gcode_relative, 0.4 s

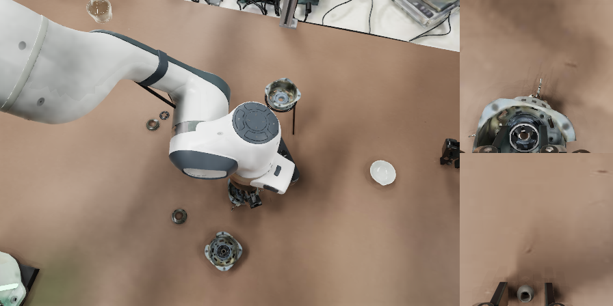R 579 -511 16, 0 0 -100, 1 -100 0, 33. L 357 18 34, 0 0 -100, -81 -58 0, 28. Camera 147 1 757, 38 9 -92, 25 -97 0

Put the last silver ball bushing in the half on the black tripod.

T1 G91 G1 X0.0 Y0.0 Z0.0 A0.0 B0.0 C0.0 S0.3
T2 G91 G1 X-1.7 Y-0.8 Z-1.3 A-0.4 B0.0 C-0.1 S43.3
